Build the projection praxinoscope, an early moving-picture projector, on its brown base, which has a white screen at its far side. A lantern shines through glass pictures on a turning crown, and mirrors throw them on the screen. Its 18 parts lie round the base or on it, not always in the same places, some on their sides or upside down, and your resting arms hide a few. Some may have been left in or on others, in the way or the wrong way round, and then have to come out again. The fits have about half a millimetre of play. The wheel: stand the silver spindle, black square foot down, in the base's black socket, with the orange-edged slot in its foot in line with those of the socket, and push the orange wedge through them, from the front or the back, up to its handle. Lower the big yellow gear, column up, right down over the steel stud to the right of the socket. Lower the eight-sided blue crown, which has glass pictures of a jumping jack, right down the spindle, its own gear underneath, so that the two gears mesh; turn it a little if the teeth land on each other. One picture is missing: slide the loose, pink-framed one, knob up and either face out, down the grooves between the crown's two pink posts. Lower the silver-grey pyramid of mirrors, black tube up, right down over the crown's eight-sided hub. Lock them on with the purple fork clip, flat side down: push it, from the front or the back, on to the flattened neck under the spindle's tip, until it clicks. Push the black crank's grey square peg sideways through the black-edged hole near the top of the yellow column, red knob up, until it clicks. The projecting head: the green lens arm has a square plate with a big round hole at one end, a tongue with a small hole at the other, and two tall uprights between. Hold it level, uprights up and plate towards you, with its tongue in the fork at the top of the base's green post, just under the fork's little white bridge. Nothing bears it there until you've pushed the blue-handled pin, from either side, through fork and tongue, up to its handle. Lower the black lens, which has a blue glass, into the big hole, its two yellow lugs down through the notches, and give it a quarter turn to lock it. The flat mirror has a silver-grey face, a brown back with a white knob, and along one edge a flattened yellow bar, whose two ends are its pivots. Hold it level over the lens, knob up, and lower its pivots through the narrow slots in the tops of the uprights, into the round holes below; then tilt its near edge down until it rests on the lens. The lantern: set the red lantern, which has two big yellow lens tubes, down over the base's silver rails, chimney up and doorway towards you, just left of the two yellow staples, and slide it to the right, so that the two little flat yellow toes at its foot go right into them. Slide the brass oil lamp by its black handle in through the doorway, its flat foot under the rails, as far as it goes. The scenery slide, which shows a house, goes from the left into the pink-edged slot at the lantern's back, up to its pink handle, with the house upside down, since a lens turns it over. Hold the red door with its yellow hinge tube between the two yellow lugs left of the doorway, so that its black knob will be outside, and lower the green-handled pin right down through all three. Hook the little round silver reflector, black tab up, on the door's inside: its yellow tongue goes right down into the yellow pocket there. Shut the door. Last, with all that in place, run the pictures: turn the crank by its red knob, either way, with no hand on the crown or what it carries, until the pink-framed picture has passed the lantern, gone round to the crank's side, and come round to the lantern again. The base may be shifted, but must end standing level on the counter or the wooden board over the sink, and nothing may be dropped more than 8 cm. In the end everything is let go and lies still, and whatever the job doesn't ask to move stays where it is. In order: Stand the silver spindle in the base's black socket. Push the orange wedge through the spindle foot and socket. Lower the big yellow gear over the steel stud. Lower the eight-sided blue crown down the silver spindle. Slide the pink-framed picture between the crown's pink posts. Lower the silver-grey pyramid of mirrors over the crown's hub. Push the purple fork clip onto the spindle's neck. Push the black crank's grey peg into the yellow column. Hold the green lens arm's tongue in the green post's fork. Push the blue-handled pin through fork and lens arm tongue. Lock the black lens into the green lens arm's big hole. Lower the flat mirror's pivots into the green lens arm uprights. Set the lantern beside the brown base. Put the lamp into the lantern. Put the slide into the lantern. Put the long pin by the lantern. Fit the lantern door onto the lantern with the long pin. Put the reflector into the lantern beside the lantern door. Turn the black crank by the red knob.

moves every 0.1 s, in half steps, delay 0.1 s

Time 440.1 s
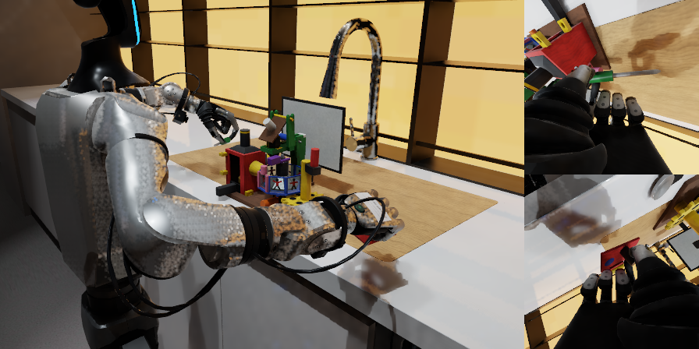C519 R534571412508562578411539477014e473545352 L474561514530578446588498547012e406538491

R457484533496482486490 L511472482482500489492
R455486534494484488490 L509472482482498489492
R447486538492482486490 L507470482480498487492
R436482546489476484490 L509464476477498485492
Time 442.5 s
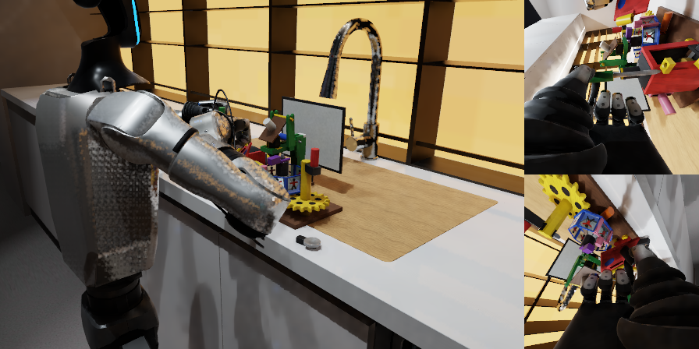C519 R481561460511590542496542410014e497550386 L473542496560476424579501562012e392548484

R475528543483484459490 L498496494
R477528541482484457490 L500498496
R481532541482486457490 L500498496
R483530539484488457490 L500498496
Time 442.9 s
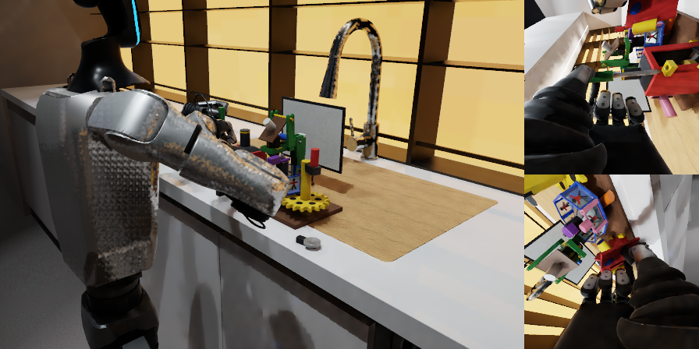C519 R476566468530590532516529406014e497550399 L472542496560474424578500562012e392549483

R491520526491492470490 L498498496
R493516522493492472490
R493516524493492472490
R491514526493492472490
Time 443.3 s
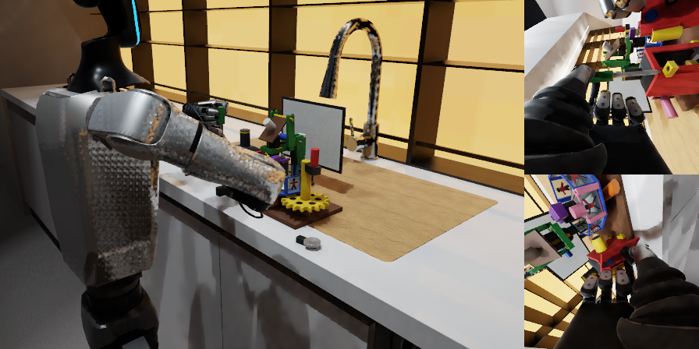C519 R476570472542586528524519405014e496549405 L472541496560474424578499562012e392549483

R493510520495494478490
R493506516497496482490e489506520
R493504516499496482490e487506518
R493504518499494482490
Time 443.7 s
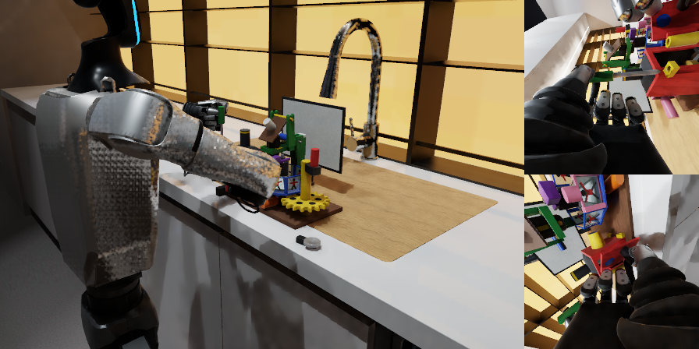C519 R475573474550583525528511405014e494549410 L472541496560474424578499562012e392549483

R495504518499494482490
R493504518497494482490
R492500514502496486490
R492496510504496490490
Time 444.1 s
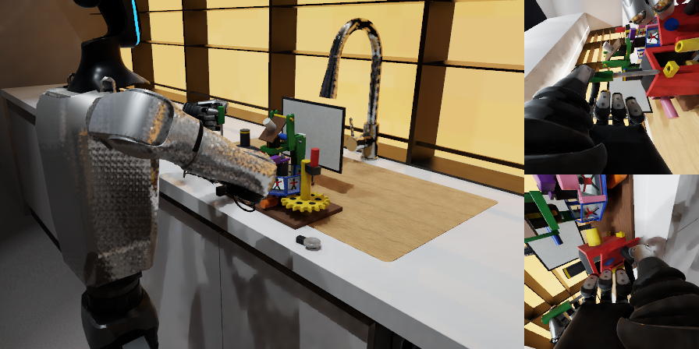C519 R474575476557579523531506405014e493549412 L472541496560474424578499562012e392549483

R492494508504496494490
R494494506
R494494506
R492494506
R494494506
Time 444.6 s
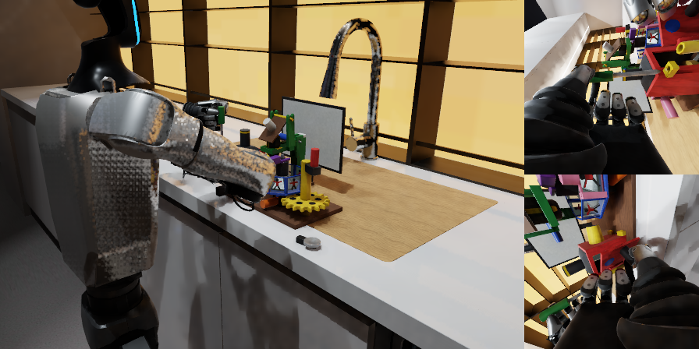C519 R474575477558578524532506405014e493549413 L472541496560474424578499562012e392549483

R498494504
R500496502
hold
hold
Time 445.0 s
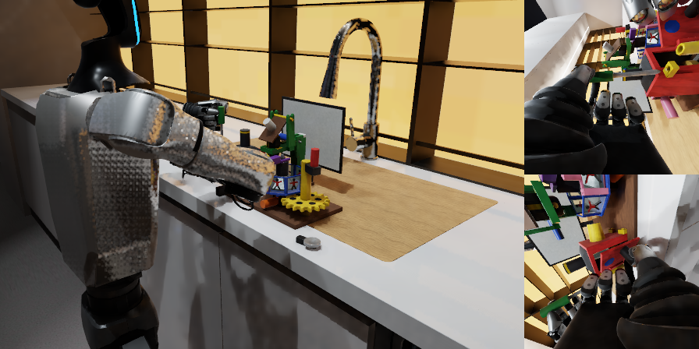C519 R474574477559577525532506406014e492549413 L472541496560474424578499562012e392549483

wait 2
R498498502
R496498502
R496498502
hold
R500498502
